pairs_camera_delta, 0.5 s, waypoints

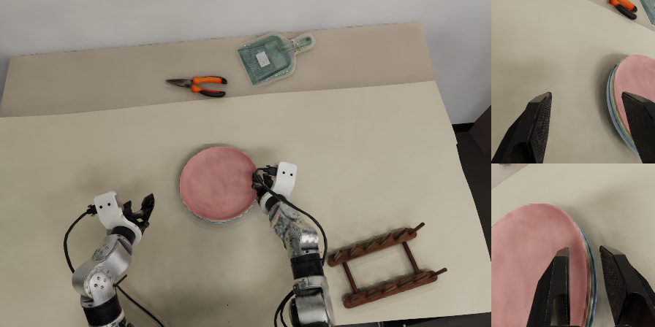R 32 33 1048, -30 -50 81, 88 18 44, 22. L -227 80 961, 12 -54 83, 90 -30 -32, 49. Camera 1015, 0 -41 -91

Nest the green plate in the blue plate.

R: position x=-11 y=-2 z=-5 rotation rx=+1.2 ry=-0.2 rz=-2.1 grip=+2 | L: position x=+0 y=+0 z=+0 grip=+1
